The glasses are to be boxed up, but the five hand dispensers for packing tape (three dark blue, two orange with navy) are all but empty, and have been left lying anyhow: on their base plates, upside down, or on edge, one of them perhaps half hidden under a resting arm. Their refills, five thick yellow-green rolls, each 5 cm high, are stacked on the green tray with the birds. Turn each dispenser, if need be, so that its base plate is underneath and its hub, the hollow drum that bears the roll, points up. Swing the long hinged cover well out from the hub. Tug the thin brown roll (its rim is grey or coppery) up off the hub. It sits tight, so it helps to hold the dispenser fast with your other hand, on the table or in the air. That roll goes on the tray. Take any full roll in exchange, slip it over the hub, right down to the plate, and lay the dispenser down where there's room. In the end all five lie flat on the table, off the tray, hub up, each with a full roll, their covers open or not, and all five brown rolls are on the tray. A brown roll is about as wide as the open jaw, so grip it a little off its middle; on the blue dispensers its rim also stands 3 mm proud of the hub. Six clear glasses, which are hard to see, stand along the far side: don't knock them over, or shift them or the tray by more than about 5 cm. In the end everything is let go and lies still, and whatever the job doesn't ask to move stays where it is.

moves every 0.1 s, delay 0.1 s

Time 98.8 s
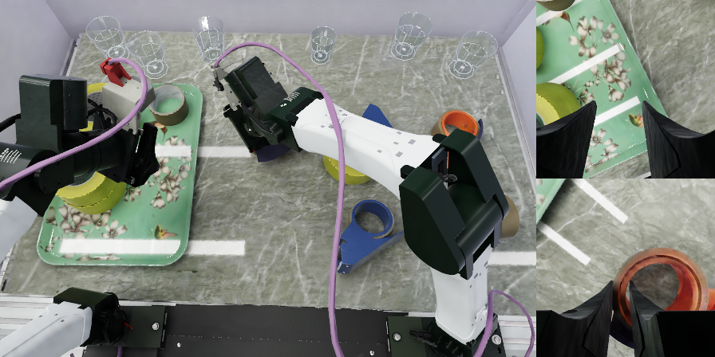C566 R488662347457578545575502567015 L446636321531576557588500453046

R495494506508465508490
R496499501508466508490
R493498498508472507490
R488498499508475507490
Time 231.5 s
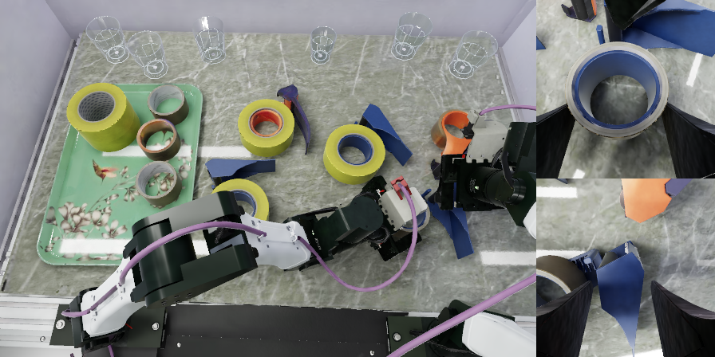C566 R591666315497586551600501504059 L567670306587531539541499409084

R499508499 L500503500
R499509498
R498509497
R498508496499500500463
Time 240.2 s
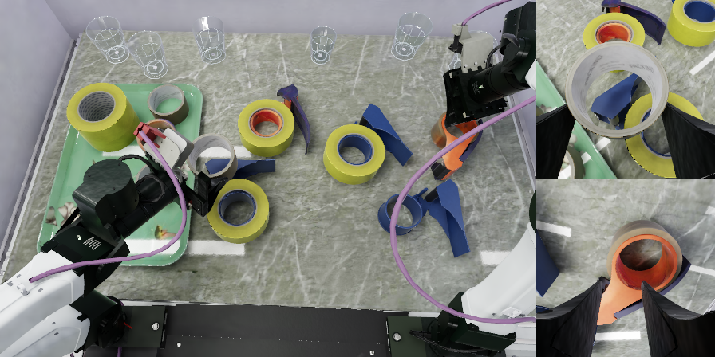C566 R597658355490592537596499527039 L471642322561526575578500437084

R493490504502497502500 L461515492494500502490
R496493503501498502500 L463515491494501501490
R498495501 L464515491494501501490
R499498500 L465516491494502500490
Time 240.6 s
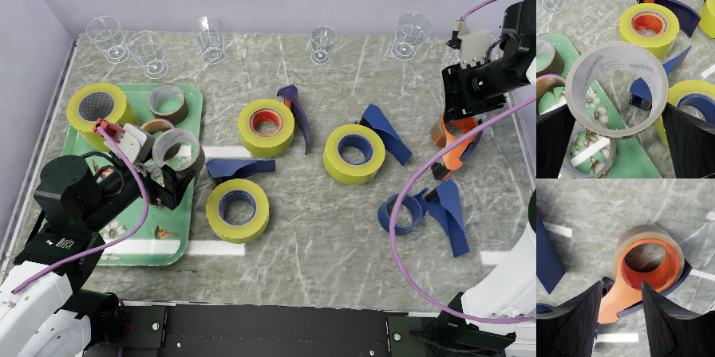C566 R595655356488592538595500530039 L455643325554527580583501444084

L467516491495502500490
R501502499 L468515491495503499490
R501502499 L469517492496503499490
R501502499 L470517493496503498490
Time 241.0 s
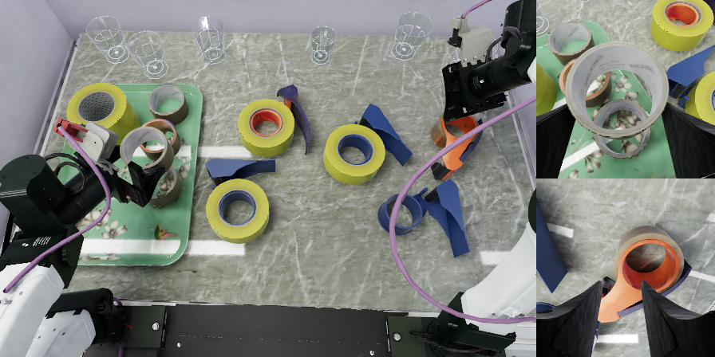C566 R595655356487592538595501530039 L440644326547527584587502450084

R501502499 L471519495496503498490
R501502499 L471516497498502498490
R501502499 L471513500501502498490
R501502499 L470509502503502499490
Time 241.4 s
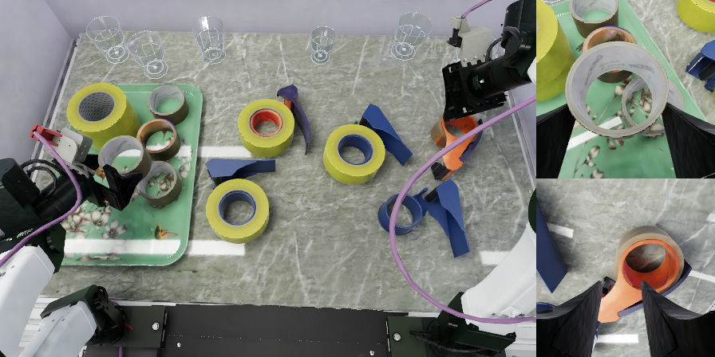C566 R595655356487592538595501530039 L427652326543533584590496456084

R501502499 L469506505505502500490
R501502499 L468505506505502501490
L466503508505501501490
L465503509506501501490
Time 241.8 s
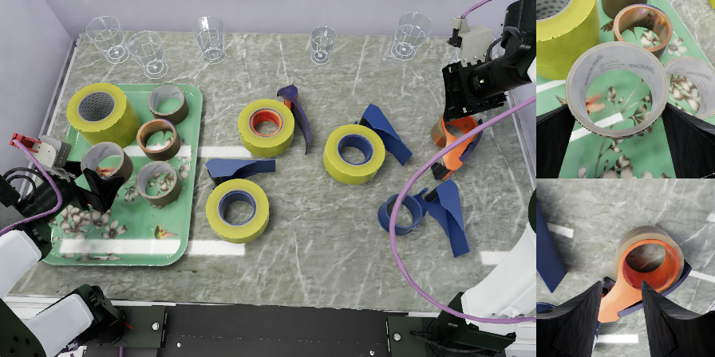C566 R595655356487592538595501530039 L415659327538533586592494461084

L468505508505501501490
L473507507505501501490
L480505506504502501490
L488505505505502500490
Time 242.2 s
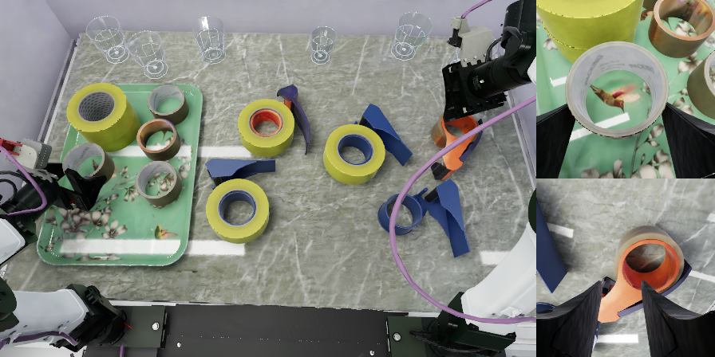C566 R595655356487592538595501530039 L403664329534533588594495466084

L494505505504502500490
L498505504504502499490
L501505502503502498490
L503504500502502497490
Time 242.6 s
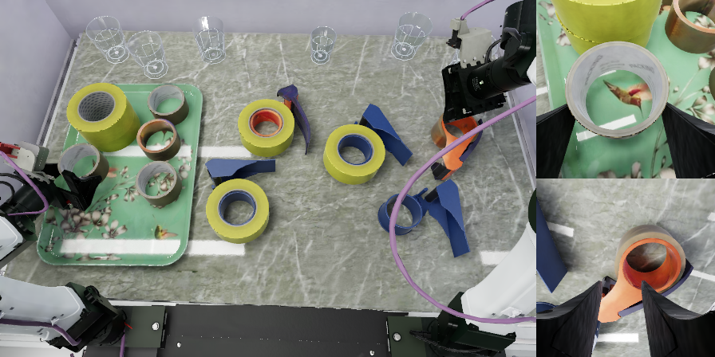C566 R595655356487592537595501530039 L399667331532531590594499467084

L505505498501502496490
L508507497500503495490
L509510496499503495490
L510511495499503494490
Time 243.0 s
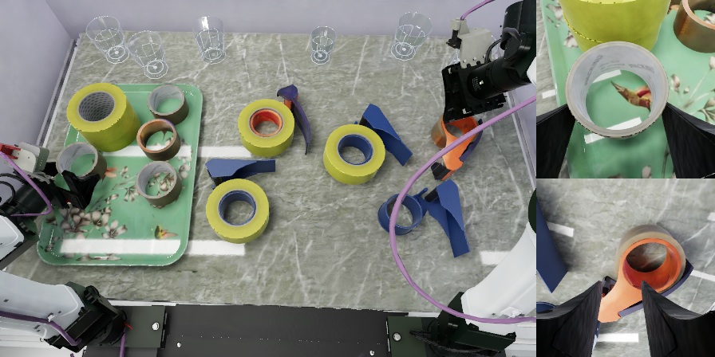C566 R595655356487592537595501530039 L397668332530530590595502467084

L511508495499503494490
L511505495499503495490
L512503494499503494490
L512503494499503494490
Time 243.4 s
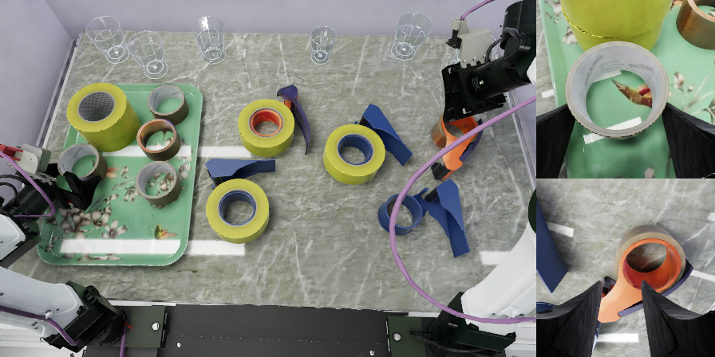C566 R595655356487592537595501530039 L397670332530530590595502467084

L512504493499503494490
L513504493498503494490
L512504494498502494490
L509503496498502495490
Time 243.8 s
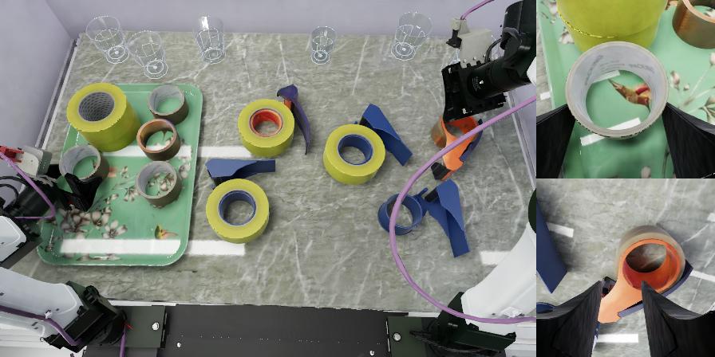C566 R595655356487592538595501530039 L398670331532529590594501466084

L506502497499501496490
L504501498499501497490
L502501499
hold
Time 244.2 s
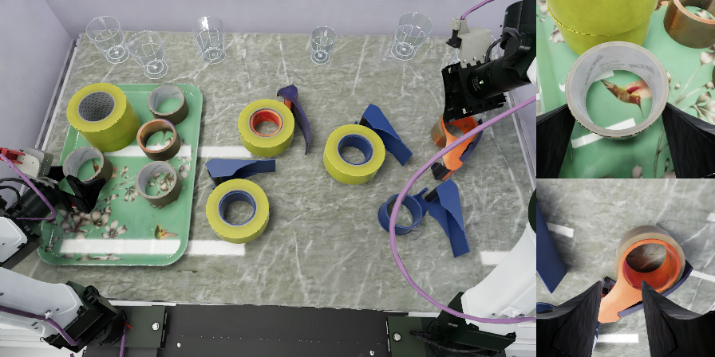C566 R595655356487592538595501530039 L400670331534529589594498465084

hold
hold
hold
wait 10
L499500501500499500514
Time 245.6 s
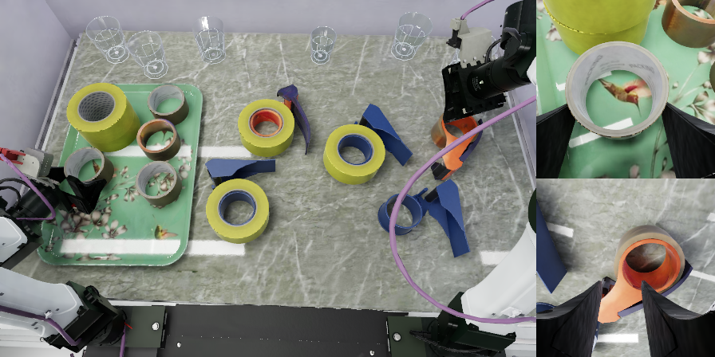C566 R595655356487592538595501530039 L400671330535529589594497465084

hold
hold
hold
hold
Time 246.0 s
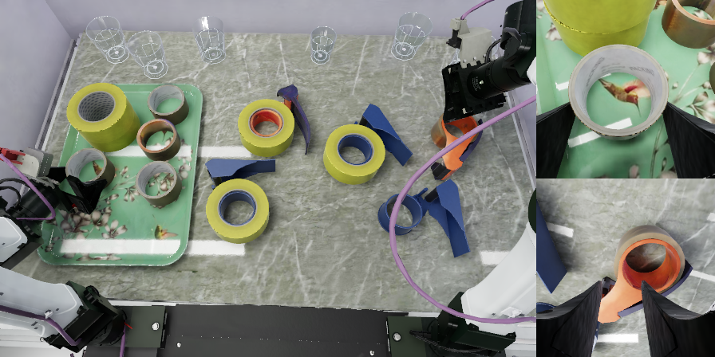C566 R595655356487592538595501530039 L400671330535529589594496465086

hold
L497496495499500501500
L496492490498500502500
L495488485497501502500
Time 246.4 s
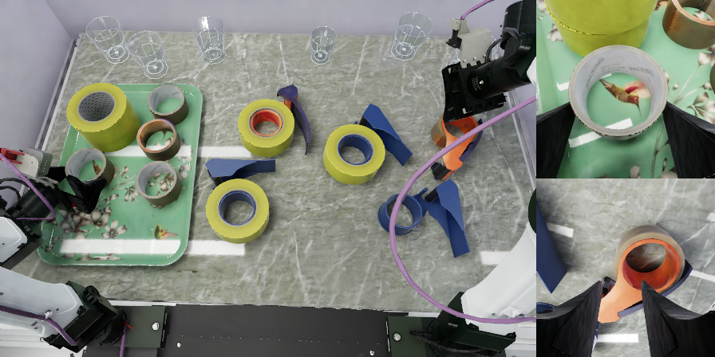C566 R595655356487592538595501530039 L400671330534529589594495466086

L494482485498502503500
L499478491497504503500
L505477496496505502500
L510476500494506501500
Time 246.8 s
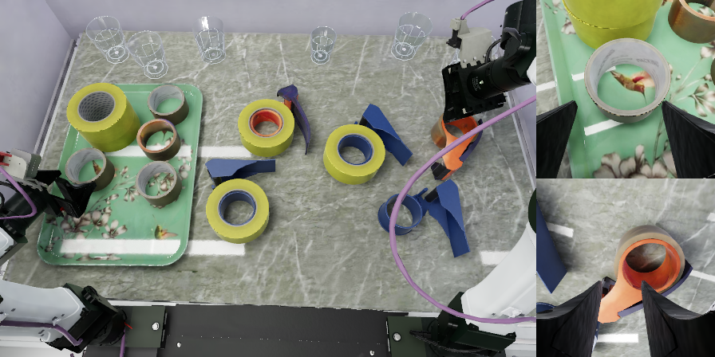C566 R595655356487592538595501530039 L397666327531533589595498467086

L511476502494506502500
L514475510491506503500
L518475518488505504500
L521473525487505504468
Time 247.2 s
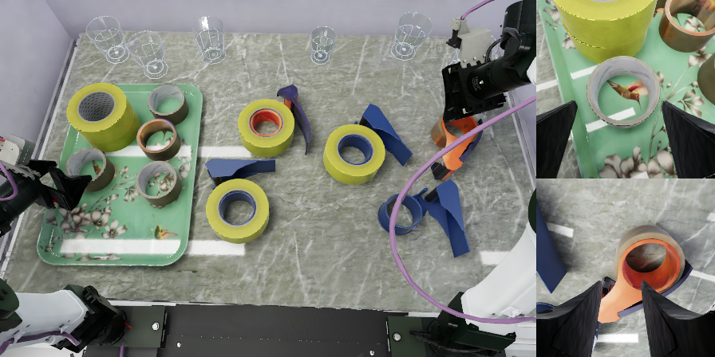C566 R595655356487592538595501530039 L399659329535537586593499463086

L520472527486503505468
L517474526485501504476
L516475525484500504500
L516476526484500504500
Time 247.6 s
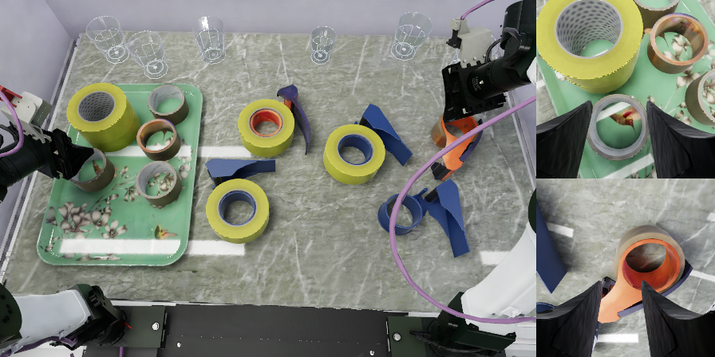C566 R595655356487592538595501530039 L406649339539547579589501455055

L517481526483500504500
L518487525483500504500
L517491522484500504500
L512494515486499503500
